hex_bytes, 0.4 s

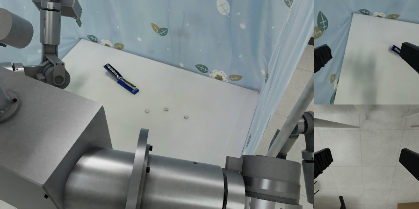R 383 959 464, 0 100 -3, 43 3 90, 96. L -384 756 1089, 4 90 43, 98 4 -18, 96. Camera 1065, 0 77 64, 100 0 0

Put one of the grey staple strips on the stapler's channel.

80080080080080080000068AFABB6B56A7DCF26000
